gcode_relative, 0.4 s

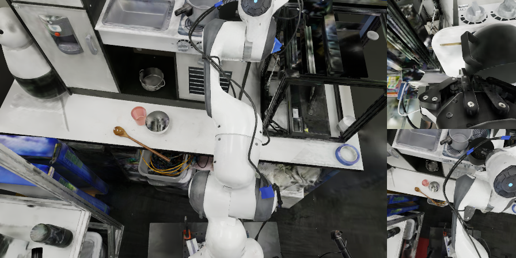R 734 -114 603, 65 -20 -73, 29 96 0, 6. Camera -42 100 1296, 46 0 -89, -1 -100 0

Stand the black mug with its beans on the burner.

G91 G1 X-0.5 Y-0.1 Z-0.5 A0.0 B0.0 C0.0 S0.4
